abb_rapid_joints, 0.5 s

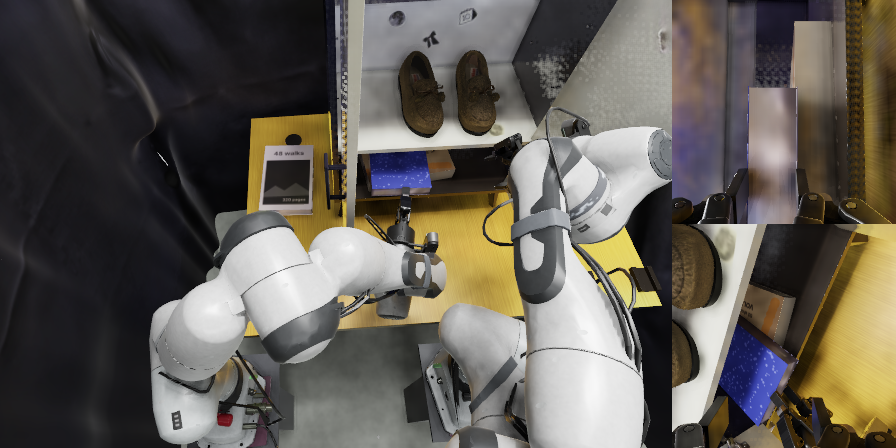R joints -26 -59 2 -158 32 120 29, 360 -354 412, 52 24 -82, -74 -34 -57, 62. L joints -77 29 12 -127 122 109 -74, 450 -197 192, 97 -23 -2, -2 0 -100, 37. Camera -124 8 1118, 47 -1 -88, -6 -100 -2
T_ROB_R: MoveAbsJ [-25.9,-59.2,2.2,-158.1,32.3,119.6,29.0], vmax, fine, tool0;
T_ROB_R: g_MoveTo 62.1;
T_ROB_L: MoveAbsJ [-77.2,28.9,12.4,-127.4,122.4,109.5,-74.1], vmax, fine, tool0;
T_ROB_L: g_MoveTo 37.1;

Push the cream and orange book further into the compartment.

T_ROB_R: g_MoveTo 61.6;
T_ROB_L: MoveAbsJ [-76.0,30.3,12.7,-124.4,120.8,110.6,-72.5], vmax, fine, tool0;
T_ROB_L: g_MoveTo 0.4;
